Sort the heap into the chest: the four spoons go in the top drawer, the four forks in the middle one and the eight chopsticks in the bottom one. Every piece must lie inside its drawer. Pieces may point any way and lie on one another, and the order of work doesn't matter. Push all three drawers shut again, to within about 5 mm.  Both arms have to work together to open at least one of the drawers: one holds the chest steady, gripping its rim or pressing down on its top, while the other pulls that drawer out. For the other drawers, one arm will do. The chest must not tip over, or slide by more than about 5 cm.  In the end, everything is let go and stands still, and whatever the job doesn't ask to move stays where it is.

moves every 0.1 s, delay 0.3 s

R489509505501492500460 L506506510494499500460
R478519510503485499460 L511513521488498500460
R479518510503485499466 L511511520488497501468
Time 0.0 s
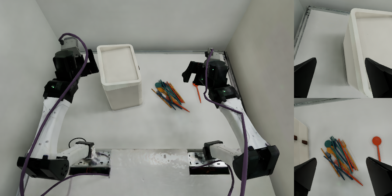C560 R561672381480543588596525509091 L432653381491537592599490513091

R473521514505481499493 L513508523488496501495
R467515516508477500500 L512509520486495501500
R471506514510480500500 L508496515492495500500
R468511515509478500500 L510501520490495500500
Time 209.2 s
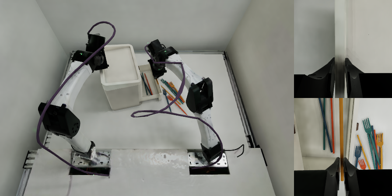C560 R515707403484591539596505529005 L443676398482570569597501524016

R495550501499504497496 L500506501
R497548502499504497496 L501506501
R496541503500504498496 L501506501
R495537503500503498496 L501506501
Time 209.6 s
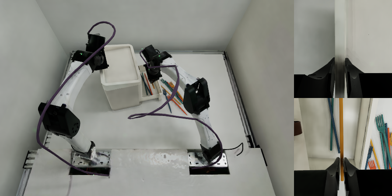C560 R511714400485592536596505528005 L443676398482570569597501524016

R496535501500503498496 L500507501
R496534500500503498496 L500506501
R497534498499503497496 L500506501
R497533498499503497496 L501506501
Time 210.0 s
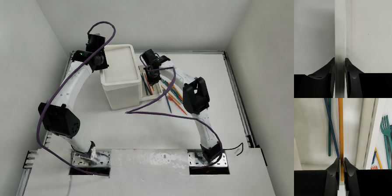C560 R511720401485592537596505527005 L443676398482570569597501524016

R497532498499503497496 L501506501
R498534497498502497496 L501506501
R499532496498502497496 L500506501
R499529496498502497514 L500506501
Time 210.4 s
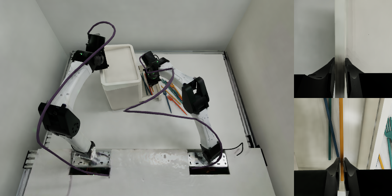C560 R510723401485591538596505527005 L443676398482570569597501524016

R499526496498502497512 L500506501
R499524497498502497511 L500507501
R499524496498502497500 L500507501
R499524496498502497500 L500506501
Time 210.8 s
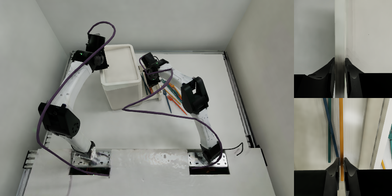C560 R510726401485591538596505527010 L443676398482570569597501524016

R499523496498502497500 L501506501
R499523496498502497500 L501506501
R500523496498502497500 L501506501
R500523495498502497500 L500506501
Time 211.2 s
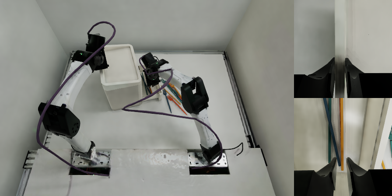C560 R510726401485591538596505527016 L443676398482570569597501524016

R500523496498502497500 L500506501
R500523495498502497500 L500506501
R500523495498502497500 L501507501
R500523495498502497500 L501506501
R500523495498502497500 L501506501
R500522495498502497500 L500506501
R500522495498502497500 L500506501
R500522495497502497500 L500507501
R500522495497502497500 L501506501
R500522495498502497500 L501506501
R500522495497502497500 L501506501
R500522495497502497500 L500506501
R500522495498502497500 L500506501
R500522495498502497500 L500507501
R500522495497502497500 L501506501
R500522495497502497500 L501506501
R500522495497502497500 L500506501
R500522495497502497500 L500506501
R500522495497502497500 L500506501
R500520495498502497500 L501506501
R500514496499502497500 L501506501
R501506498 L501507501
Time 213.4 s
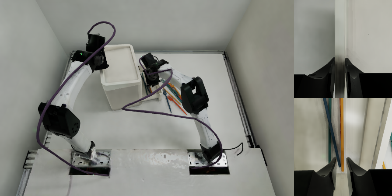C560 R509727401485591538596505526016 L443676398482570569597501524016

L500506501
R501500502 L500506501
R501500502 L500507501
R503484502 L501506501
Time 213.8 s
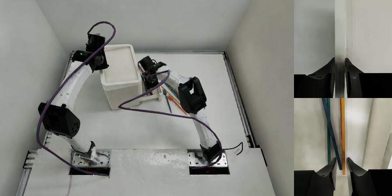C560 R509731400488593536597503526016 L443676398482570569597501524016

R504468503 L501506501
R505451503 L501506501
R506437504 L500506501
R521444505 L500506501
R536457504 L500506501
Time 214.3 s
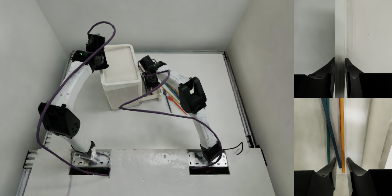C560 R509729400488593536597502525016 L443676398482570569597501524016

R542472501497500498500 L501507501
R549475502498497499500 L501506501
R548473501501494501500 L500507501
R544473498502491502500 L500506501
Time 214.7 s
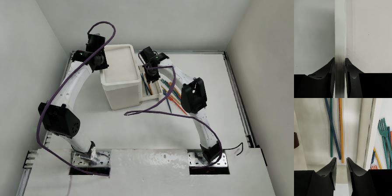C560 R511717403488592537597503524016 L443676398482570569597501524016

R539477494505484503500 L500506501
R534482491506477504500 L501506501
R527490484506472504495 L501506501
R520492483507469504495 L500506501
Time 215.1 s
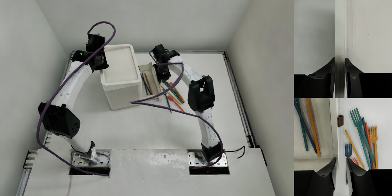C560 R527716402492594532597500524016 L443676398482570569597501524016

R512497487509470505500 L500506501
R508501491509474505500 L500506501
R504502496509478505500 L501506501
R501497502508484505500 L501507501
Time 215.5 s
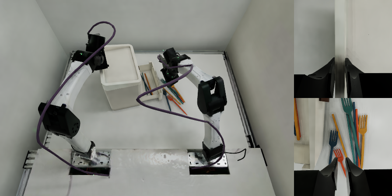C560 R538719395486595528590501543012 L443676398482570569597501524016

R499495506508489505500 L501506501
R497493507507493505500 L500506501
R497494506506495505500 L500506501
R498495504505496505500 L500506501
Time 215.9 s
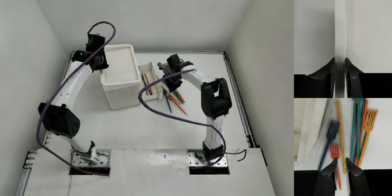C560 R541724391481595526582501557012 L443676398482570569597501524016

R498495504505496504500 L501506501
R499497503504497504500 L501506501
R499497503504497504500 L501506501
R499497503504497504500 L500506501
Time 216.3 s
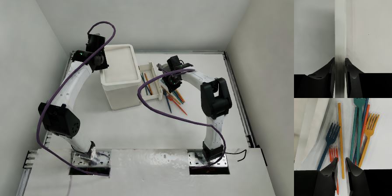C560 R540727392479594528580500561012 L443676398482570569597501524016

R499495503503497504500 L500506501
R499493503503497504500 L500507501
R498491504503497504500 L501506501
R499491503503498504500 L501506501
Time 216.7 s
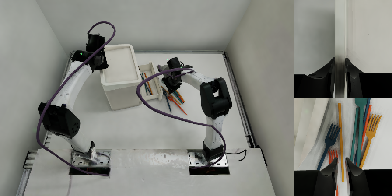C560 R540729392478593529579500561012 L443676398482570569597501524016

R499491502502498503500 L501506501
R499491502502498503500 L500506501
R500492501502498503500 L500506501
R500492501502498503500 L500506501
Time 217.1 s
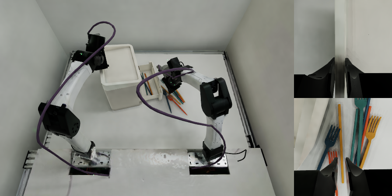C560 R540729392478593530579500561012 L443676398482570569597501524016

R500492501502498503500 L501506501
R499491501502498503500 L501506501
R500491501502498503500 L501506501
R500492501502498503500 L500506501
R499491501502498503500 L500506501
R499491501502498503500 L500506501
R499491501502498503500 L501506501
R499491501502498503500 L501506501
R499491501502498503500 L501506501
R499491501502498502500 L500506501
R500491501502498502500 L500507501
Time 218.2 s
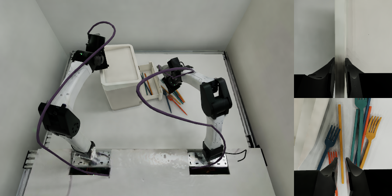C560 R540729392477593529579500561012 L443676398482570569597501524016

R500491501502498502500 L500506501
R500491501502499502500 L501506501
R499491501502499502500 L501506501
R499491501 L500506501
R499491501502499502500 L500506501
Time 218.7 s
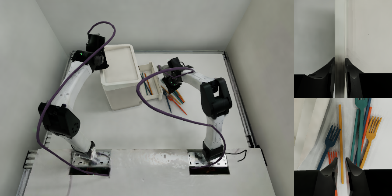C560 R540729392476593529579501562012 L443676398482570569597501524016

R499491501502499502500 L500506501
R500496501502499502500 L501506501
R500500501502498502500 L500506501
R501503500502498502500 L500506501
R500503501502498502500 L500506501
R500503502502499502500 L501506501
R499503503502499502500 L501506501
R499504503 L501506501
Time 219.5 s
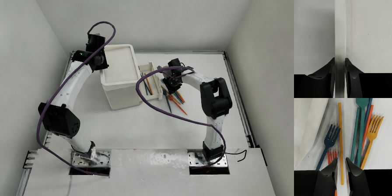C560 R541731392476593529578501562012 L443676398482570569597501524016

R499504502 L501506501
R499503502 L500506501
R499503501 L500506501
R499502501 L500506501
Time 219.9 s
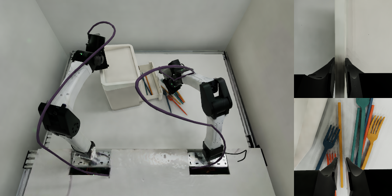C560 R541732392476592530578500562012 L443676398482570569597501524016

R500502500 L501507501
R500502499 L501506501
R500502499 L501506501
R500502499 L500506501
